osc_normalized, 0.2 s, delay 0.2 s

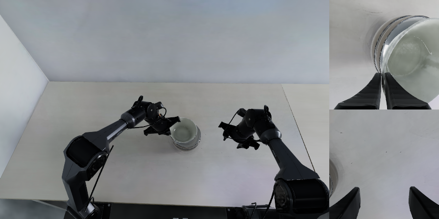R 273 -263 166, 7 9 -99, -54 -83 -12, 55. L 324 7 147, 6 -40 -91, 21 -89 40, 4. Camera -88 4 936, 56 2 -83, 2 -100 -1

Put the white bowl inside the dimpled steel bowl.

[0.000, 0.000, 0.000, 0.000, 0.000, 0.000, -0.10, -0.001, -0.014, -0.001, 0.000, 0.000, 0.007, 1.00]
